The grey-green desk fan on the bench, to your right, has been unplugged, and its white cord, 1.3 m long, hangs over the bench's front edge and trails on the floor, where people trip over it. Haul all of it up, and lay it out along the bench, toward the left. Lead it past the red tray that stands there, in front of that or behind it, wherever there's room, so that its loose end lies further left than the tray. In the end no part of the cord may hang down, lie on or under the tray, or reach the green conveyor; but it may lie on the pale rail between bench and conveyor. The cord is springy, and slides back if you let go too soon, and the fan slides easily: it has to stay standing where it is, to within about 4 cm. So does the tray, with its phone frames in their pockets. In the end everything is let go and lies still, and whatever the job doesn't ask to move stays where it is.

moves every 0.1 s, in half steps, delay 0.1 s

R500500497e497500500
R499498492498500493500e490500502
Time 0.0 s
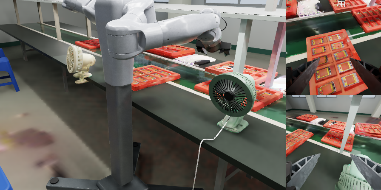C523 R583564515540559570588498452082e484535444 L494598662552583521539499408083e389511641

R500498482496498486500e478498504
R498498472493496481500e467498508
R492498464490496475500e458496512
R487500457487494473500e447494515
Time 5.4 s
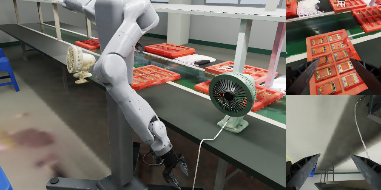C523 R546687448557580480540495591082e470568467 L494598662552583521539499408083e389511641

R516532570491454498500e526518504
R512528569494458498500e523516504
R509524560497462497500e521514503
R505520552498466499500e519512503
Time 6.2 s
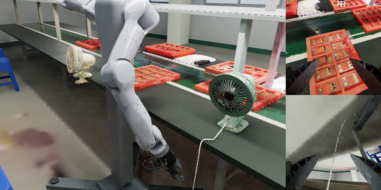C523 R548694468563578502497500600082e476573469 L494598662552583521539499408083e389511641

hold
hold
hold
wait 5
R510506501500500500482
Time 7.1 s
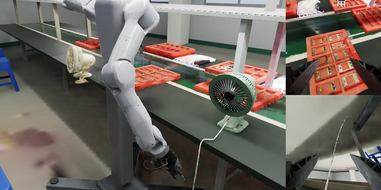C523 R548695468563578503495500600082e477573469 L494598662552583521539499408083e389511641

R520512501500500500482
R529516504500500500489
R529516504
R527516505
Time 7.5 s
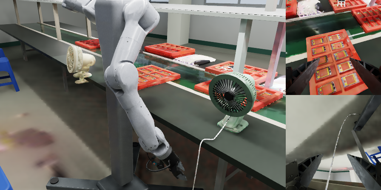C523 R552697468563578503495500600065e480576470 L494598662552583521539499408083e389511641

R527516505
R526514504
R521512503
R516512503500500500469
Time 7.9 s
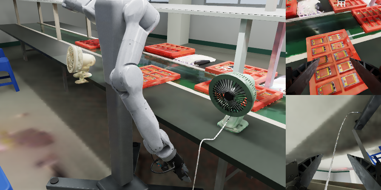C523 R557700468563578503495500600065e484578472 L494598662552583521539499408083e389511641

R516514503500500500469
R516514503500500500481
R516512503
R513510503
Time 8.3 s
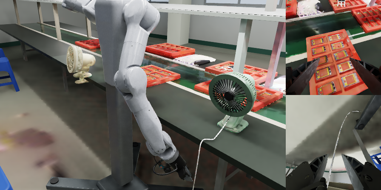C523 R560703469563578502496500600035e488581475 L494598662552583521539499408083e389511641

R511510502
R509508502
R509508502
R509508502
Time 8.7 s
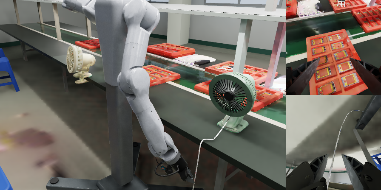C523 R561705469563578502496500600035e491582477 L494598662552583521539499408083e389511641

R509506502
R509506502
R506506502
R506504502
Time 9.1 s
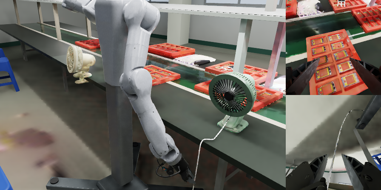C523 R563706469563578502496500600035e493584478 L494598662552583521539499408083e389511641

R506504502
R506506502
R506506502
R506506502
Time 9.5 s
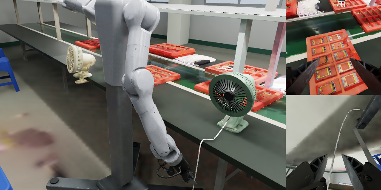C523 R564707469563578502496500600035e495584479 L494598662552583521539499408083e389511641

R507504501
R507506501
R506506502
R505504504
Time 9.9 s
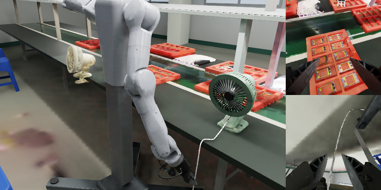C523 R565708469563578502496500600035e497585481 L494598662552583521539499408083e389511641

R503500503500498500465
R502500501500498500465
R500500500500500500478
hold
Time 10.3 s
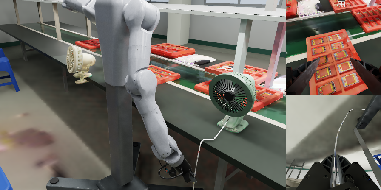C523 R565708469563578502496500600003e498585481 L494598662552583521539499408083e389511641

hold
hold
hold
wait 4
R480480499502502504498
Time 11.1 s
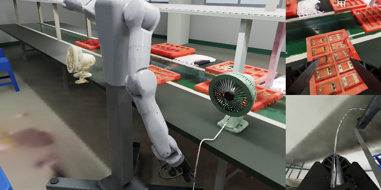C523 R566708469563578502496500600003e495584479 L494598662552583521539499408083e389511641

R464460495505502507498
R437432488506502508498
R419416480505506512498
R411406484508506515498
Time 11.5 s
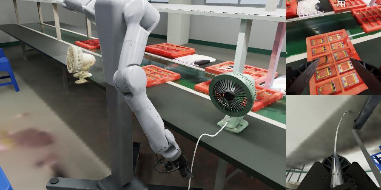C523 R556696469558581504499496600003e483575469 L494598662552583521539499408083e389511641

R414402486509504513498
R421398490508504515498
R426396497510504516498
R444390513513504516498
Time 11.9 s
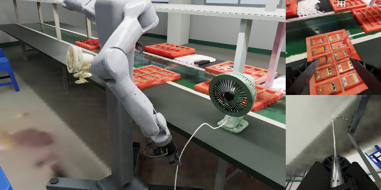C523 R541677469549587509503488599003e468556459 L494598662552583521539499408083e389511641

R455388519513504519498
R470386532516502519498
R476386537516502519498
R483388544517500520498
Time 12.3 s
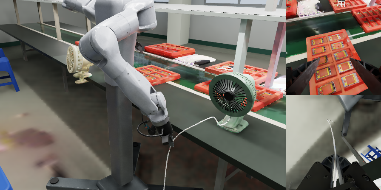C523 R534654475537591518509478597003e461537455 L494598662552583521539499408083e389511641

R488388548517498520498
R498394557518496519498
R503400566520494520498
R511408576521492518498
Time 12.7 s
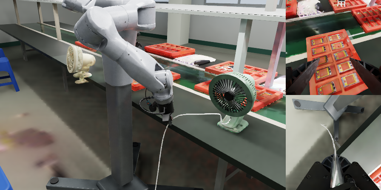C523 R532633487522592532512465593003e461525452 L494598662552583521539499408083e389511641

R517412581521488518498
R522416585522488517498e570468462
R525418588522486517498e593458456
R514436570517486517498
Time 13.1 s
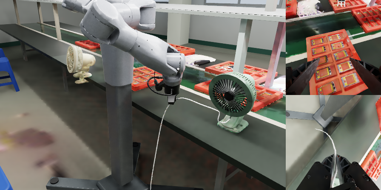C523 R536616505507587548513451586003e469520448 L494598662552583521539499408083e389511641

R513452556514488512498
R506476529506492505498e546478487
R502492510e526480494
hold
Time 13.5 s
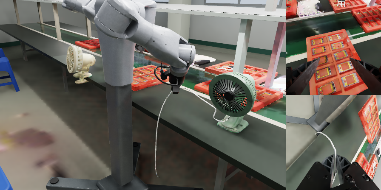C523 R537610512500585553511447584003e479516444 L494598662552583521539499408083e389511641

hold
hold
hold
hold
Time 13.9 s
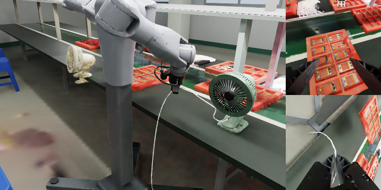C523 R537610512500585553511447584003e480515444 L494598662552583521539499408083e389511641

hold
hold
hold
hold
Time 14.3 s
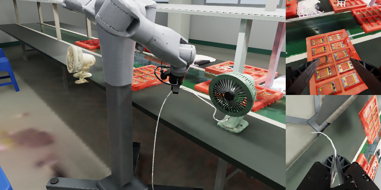C523 R537610512500585553511447584003e480515444 L494598662552583521539499408083e389511641

hold
hold
hold
hold
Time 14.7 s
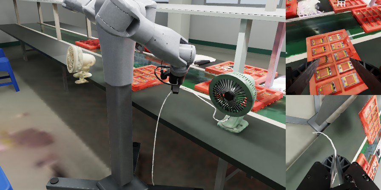C523 R537610512500585553511447584003e480515444 L494598662552583521539499408083e389511641

hold
hold
hold
hold
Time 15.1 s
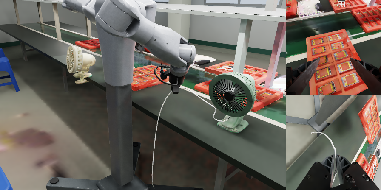C523 R537610512500585553511447584003e480515444 L494598662552583521539499408083e389511641

hold
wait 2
R506500508503502500498e501506498
R524494534513510498498e508520497
R546486566525518495498e518538494
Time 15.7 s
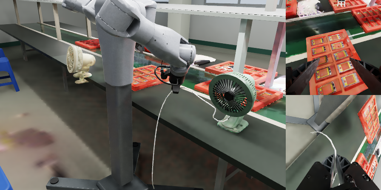C523 R539609514502583556513444582003e481518444 L494598662552583521539499408083e389511641

R566474594538524496498e531556492
R585462613545530497498e543570493
R598450622548536499498e556580496
R605440623550538503498e567582502
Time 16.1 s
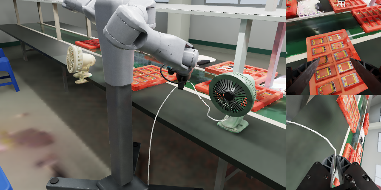C523 R556602535519563575529423557003e489529443 L494598662552583521539499408083e389511641

R612434615549538508498e580580508
R613436605543538511498e588574515
R606440594538536514498e592562522
R598448582532532518498e596550527
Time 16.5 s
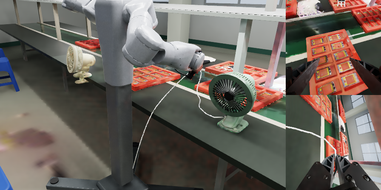C523 R578590555539540583549415519003e504542445 L494598662552583521539499408083e389511641

R591458569523530520498e594534529
R582468555514526520498e589522529
R570472545510522519498e579510528
R559480533504520517498e567502526
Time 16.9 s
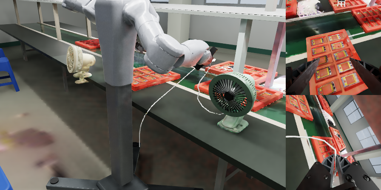C523 R595585566550538578565424496003e520548450 L494598662552583521539499408083e389511641

R547486522500516513498e554496520
R532488515501512508498e539494516
R520492507499506504498e523494510
R507498504e510498504
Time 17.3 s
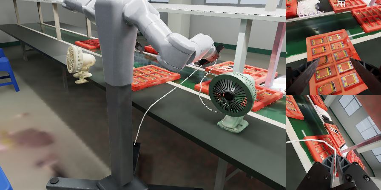C523 R602583569554542573570429490003e529548453 L494598662552583521539499408083e389511641

hold
hold
hold
hold
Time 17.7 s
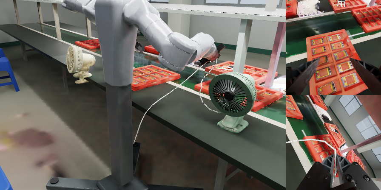C523 R602583569554543573570429490003e530547454 L494598662552583521539499408083e389511641

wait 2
L504502498e502502501
L514504493495498496500e505512507
L530508484491496492500e509524513
L545512475486494488500e517536520
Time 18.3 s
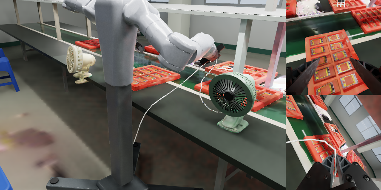C523 R602583569554543573570429490003e530547454 L496598661554582520539496408083e390513642

L561516463483494486500e526548525
L572520454479494485500e535556530
L582522442475492483500e545564534
L591524431473492485500e558570534
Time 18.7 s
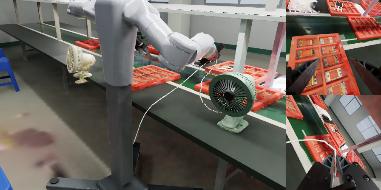C523 R602583569554543573570429490003e530547454 L510602653562578511544478413083e398524647

L595526415469492489500e569574533
L598526399465494491500e582574531
L597526385466496494500e594572526
L593526371469498499500e605570519
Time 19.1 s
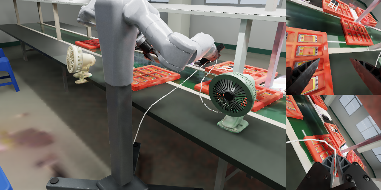C523 R602583569554543573570429490003e530547454 L529607634566575498547456424083e413538653

L586524355469500505500e617564511
L575524340468502509500e626556504
L560522333473506513500e633546493
L543522325477510520500e638536482
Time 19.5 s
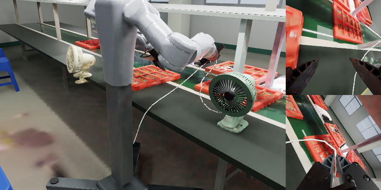C523 R602583569554543573570429490003e530547454 L543613604561577482551444435083e436549654

L524520322483512525500e641526471
L504520327491516526500e639516462
L485518334495518527500e631504452
L466520346501518530500e625496444
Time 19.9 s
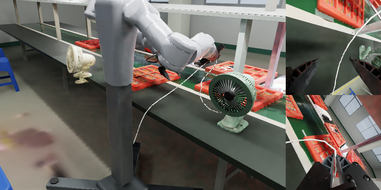C523 R602583569554543573570429490003e530547454 L544617570543585470557449435083e462553647

L452518363506520529500e619488436
L440518380512520529500e607482431
L435518401517518526500e597476428
L430516419520518523500e585474426
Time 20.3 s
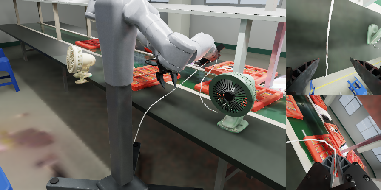C523 R602583569554543573570429490003e530547454 L532621546520594473558466426083e484550634

L430514437521516521500e570474428
L436512452521514518500e559474432
L442510466521512515500e548474438
L450510478519510511500e539478446
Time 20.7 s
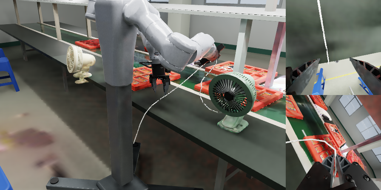C523 R602583569554543573570429490003e530547454 L518624536504599486554486417083e496546621

L461506487516508509500e528482455
L471504494513506506500e519486469
L484502497507504504500e511492481
L493502499e505496491
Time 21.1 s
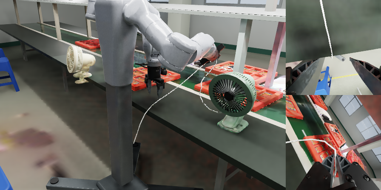C523 R602583569554543573570429490003e530547454 L512625534499600494551495414083e501543615

hold
hold
hold
hold
L500504500500500500460
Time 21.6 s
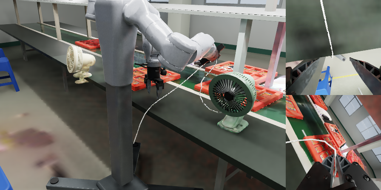C523 R602583569554543573570429490003e530547454 L512625534499600495551496414083e501543614

L500508500501498498460
L500508500501498498471e490526499
L500508500501498498491e490530499
L498508499
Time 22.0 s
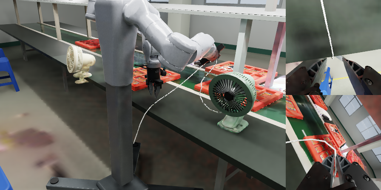C523 R602583569554543573570429490003e530547454 L512627534500600496551497414041e500545613

L502508501502496501500
L503508503
L502510501503496500500
L500510500
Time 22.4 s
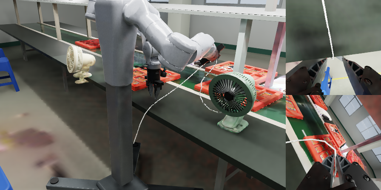C523 R602583569554543573570429490003e530547454 L512628535499600497553498415041e500547613

L500508500e496514499
L500508500500496500500e494514500
L499508502
L500508503501496498500
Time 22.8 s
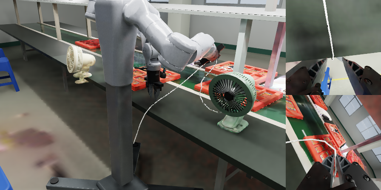C523 R602583569554543573570429490003e530547454 L512630535499600497555498416041e499548612

L500510503
L502510501503498500500
L503508500
L500508500501496498500
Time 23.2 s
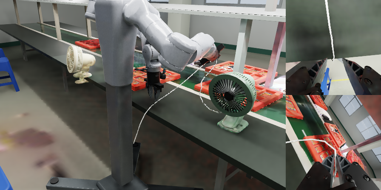C523 R602583569554543573570429490003e530547454 L512631535500600499556499417041e499549612

L500510500
L500510500
L502508501500498500500
L502506501
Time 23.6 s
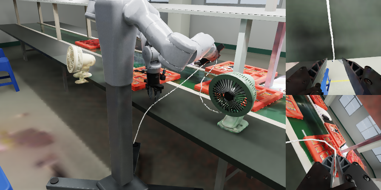C523 R602583569554543573570429490003e530547454 L512633535500600500557500418041e499550612

L500508500501498498490
L501510498501498498490
L501510498500500500494
L501508498
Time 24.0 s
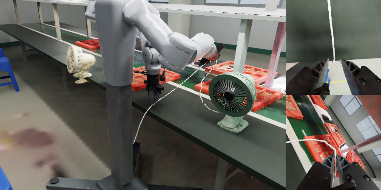C523 R602583569554543573570429490003e530547454 L512635536500600500558500419031e499550611

L501508498
L501508498
L501508498
L501510498
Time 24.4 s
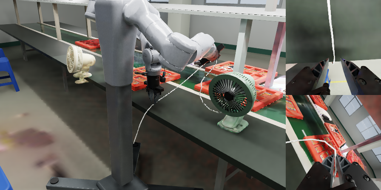C523 R602583569554543573570429490003e530547454 L512636536500600500558500419031e499551611

L501510498
L500508500
L498508499
L501510498
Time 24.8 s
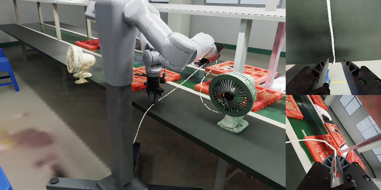C523 R602583569554543573570429490003e530547454 L512638536500600500558500419031e498552611

L501510498
L501508498
L500506497
L501508498500500500494
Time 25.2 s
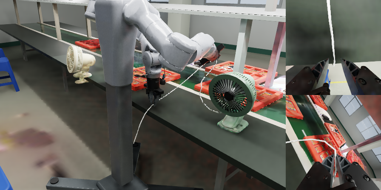C523 R602583569554543573570429490003e530547454 L512639536500600500558500419031e498552610

L501508498500500500494
L501508498
L500508497
L501510498e492514501
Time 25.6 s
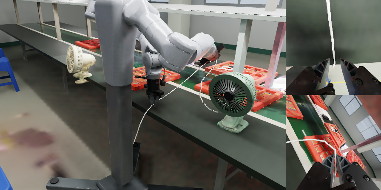C523 R602583569554543573570429490003e530547454 L512641536500600500558501419026e498553610

L501506498498500499475e493512502
L497502500500498500475
L500500500500500500488
hold
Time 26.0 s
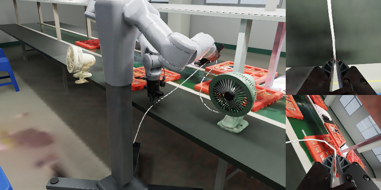C523 R602583569554543573570429490003e530547454 L512642535500600500558500419004e497555610

hold
hold
hold
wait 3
L502478513500502497498
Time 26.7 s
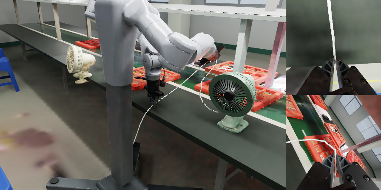C523 R602583569554543573570429490003e530547454 L512642535500600500558500418004e497553611

L502456525
L503432548502508494498
L504416562502514491498
L507414575504520490498
